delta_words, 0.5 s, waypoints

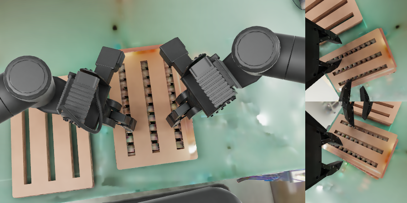R 60 820 182, -15 99 -4, 82 14 55, 65. L -113 819 160, 14 99 0, 94 -14 -31, 66. Camera 873, -3 97 25, 100 3 0

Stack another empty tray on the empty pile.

R left 8 down 9 near 4 tipaway 0 close 1 L right 9 down 9 near 2 tipaway 0 close 1
